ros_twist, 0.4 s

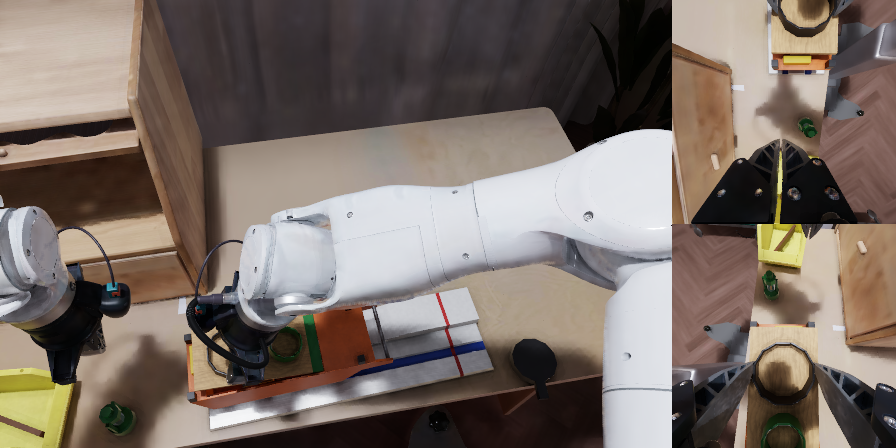R 341 99 134, -3 43 -90, 100 7 1, 70. L 356 274 169, 0 0 -100, -100 -8 0, 0. Camera 88 -12 817, 54 -8 -84, -14 -99 0

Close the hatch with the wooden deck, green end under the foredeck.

right_twist: {linear: {x: 0.001, y: -0.015, z: -0.018}, angular: {x: -0.15, y: 0.00, z: 0.01}}
right_gripper: {position: 0.029}
left_twist: {linear: {x: 0.000, y: 0.000, z: 0.000}, angular: {x: 0.00, y: 0.00, z: 0.00}}
left_gripper: {position: 0.000}
